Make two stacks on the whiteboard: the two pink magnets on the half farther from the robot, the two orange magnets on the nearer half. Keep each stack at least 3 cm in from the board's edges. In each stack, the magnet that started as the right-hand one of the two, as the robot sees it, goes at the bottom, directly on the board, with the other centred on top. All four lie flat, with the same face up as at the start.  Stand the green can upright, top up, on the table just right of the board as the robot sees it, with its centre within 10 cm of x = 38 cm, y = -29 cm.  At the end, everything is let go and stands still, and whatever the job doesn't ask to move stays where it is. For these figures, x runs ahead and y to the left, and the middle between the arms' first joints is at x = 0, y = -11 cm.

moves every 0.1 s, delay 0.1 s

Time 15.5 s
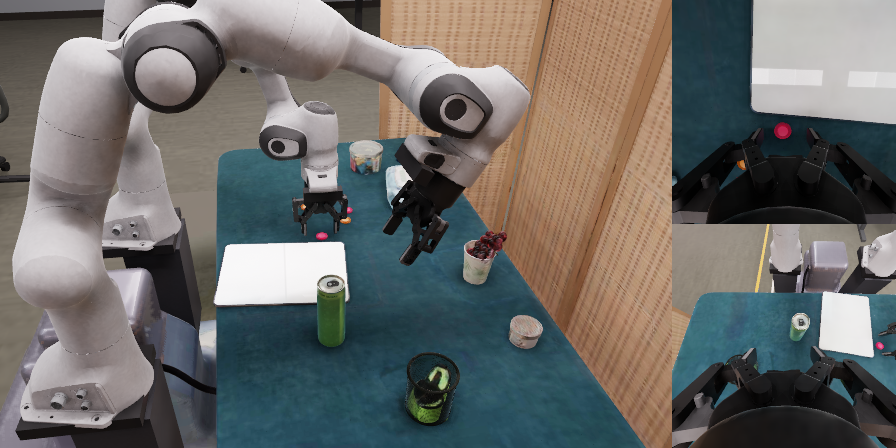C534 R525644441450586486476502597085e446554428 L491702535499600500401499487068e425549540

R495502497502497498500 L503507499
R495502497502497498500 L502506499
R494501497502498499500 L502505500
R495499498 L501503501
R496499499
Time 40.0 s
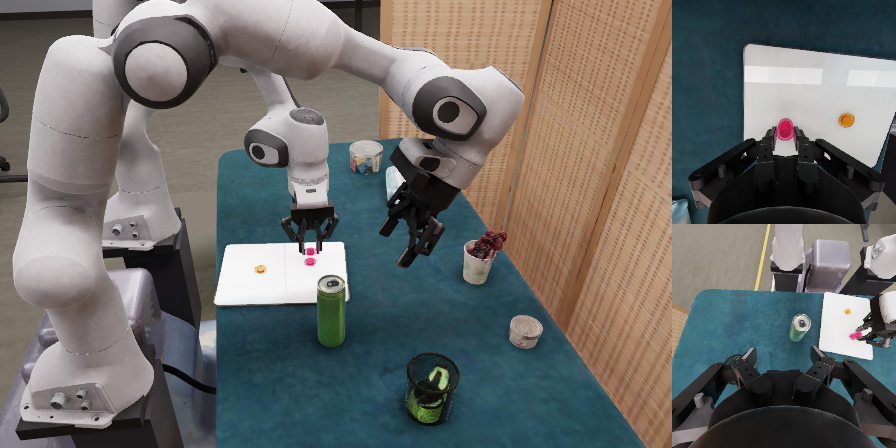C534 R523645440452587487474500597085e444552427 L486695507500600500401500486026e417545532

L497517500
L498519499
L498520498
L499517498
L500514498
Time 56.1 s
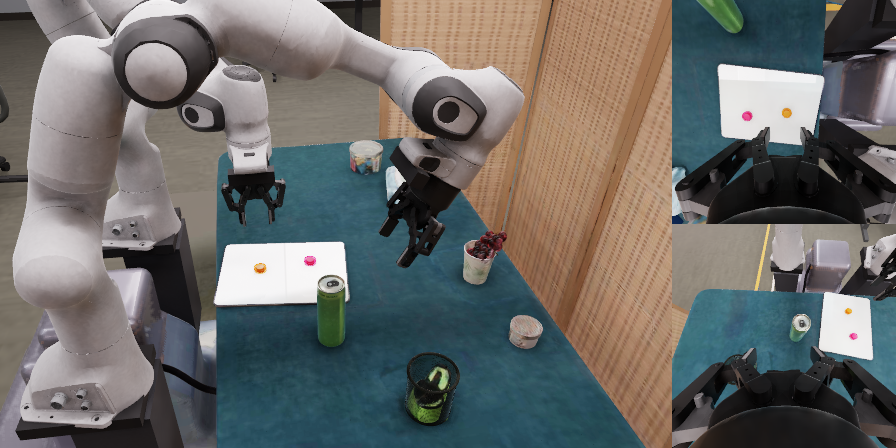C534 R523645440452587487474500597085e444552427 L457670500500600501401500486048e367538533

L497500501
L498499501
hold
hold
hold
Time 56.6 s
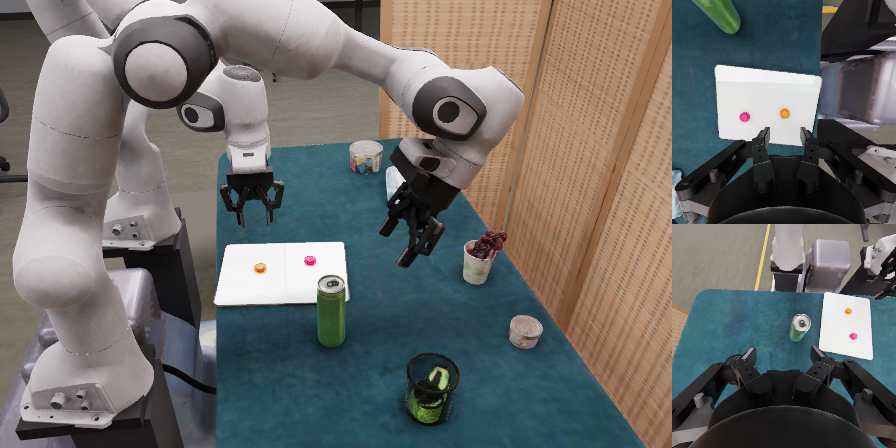C534 R523645440452587487474500597085e444552427 L456671500499600500401499486048e367538533

hold
hold
hold
hold
hold
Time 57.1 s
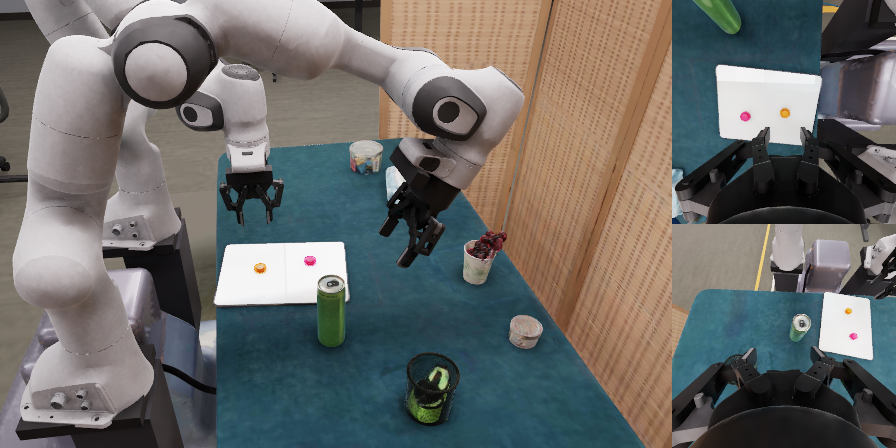C534 R523645440452587487474500597085e444552427 L456670500500600500401500486048e366538533

hold
hold
hold
hold
hold
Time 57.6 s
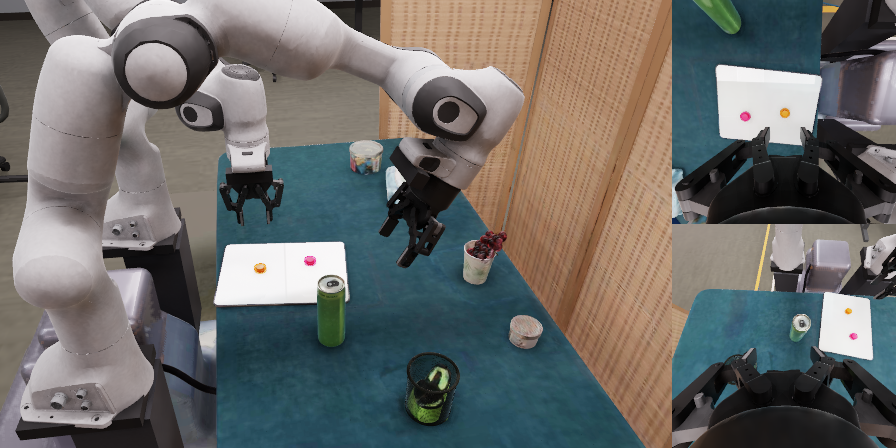C534 R523645440452587487474500597085e444552427 L456670500500600500401500486048e366538533

hold
hold
hold
hold
hold
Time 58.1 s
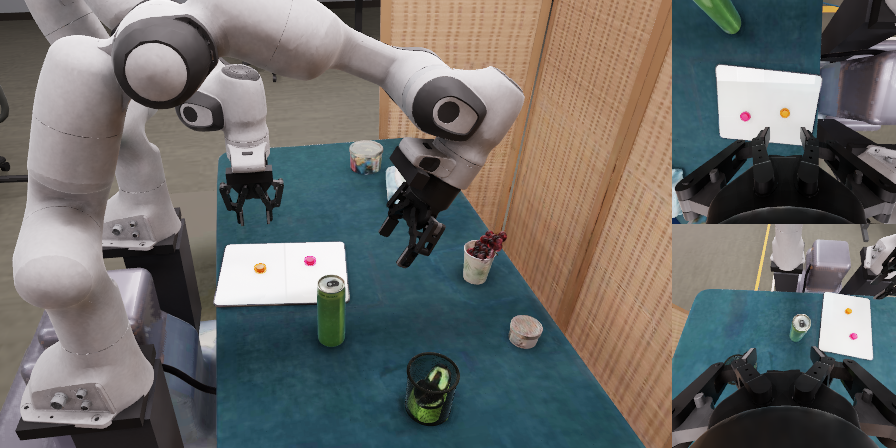C534 R523645440452587487474500597085e444552427 L456670500500600500401500486048e366538533

done
